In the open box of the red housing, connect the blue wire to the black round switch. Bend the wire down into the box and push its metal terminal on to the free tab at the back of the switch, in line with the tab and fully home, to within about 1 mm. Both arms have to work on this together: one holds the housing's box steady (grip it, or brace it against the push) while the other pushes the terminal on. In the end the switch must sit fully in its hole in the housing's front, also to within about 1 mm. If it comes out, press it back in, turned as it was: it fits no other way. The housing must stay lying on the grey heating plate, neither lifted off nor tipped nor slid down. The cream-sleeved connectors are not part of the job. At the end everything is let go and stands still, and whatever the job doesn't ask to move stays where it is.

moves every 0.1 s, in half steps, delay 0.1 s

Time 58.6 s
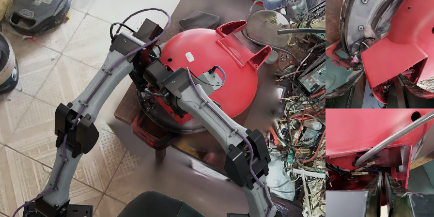C570 R515792360534588533553511416006 L494792376520597513583476551046

R499504503 L503500501
R499504503 L503500501
R499504503
R497504502 L503500501
R497504502 L503500501
R497504502 L504498502
R499504503 L503498501
R499504503 L504498502
R499504503 L503500501
R499504503 L503498501
R499504503 L504498502
R499504503 L503500501
R498504501 L503498501
R498504501 L503498501
R499496503502502503500 L503498501
R499486503 L504500502
R499472503507502508500 L504498502
R497456502511502510500 L504498502
R496442500514502512500 L503500501499500498504
R496434500516502511500
R496432500518502510500 L503500501500500500508
R494432501518502510500
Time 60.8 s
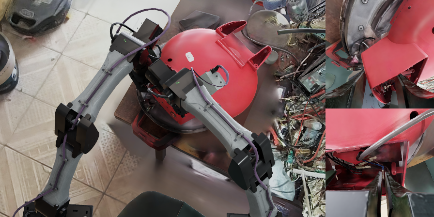C570 R515786359529589536553516417005 L494792376520597513583476551047

R493436500517502509500 L504498500502500499514
R492438498517502509500 L506500499
R496452498513504506500 L505500497500502500511
R500462500511504503500 L500498493
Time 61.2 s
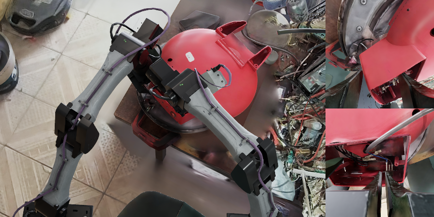C570 R513781359525588540553522418005 L495792377521597514581475553060

R503468501510506501500 L500496493500506500500
R501470502510504501500 L499498491500508500500
R501472502510504501500 L499498491500508500500
R502472503510504501500 L497488488498508501500
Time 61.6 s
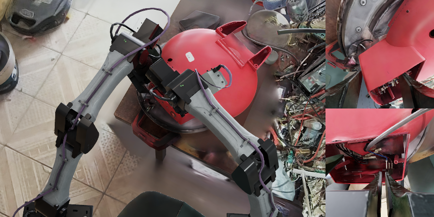C570 R513781358525588540553522418005 L495792377521597514581475554061

R502470503510504501500 L494476487499508503500
R502472503510504501500 L491460485501508502500
R503472505510504501500 L484450482501508502500
R503472505510504501500 L474450476498508501500
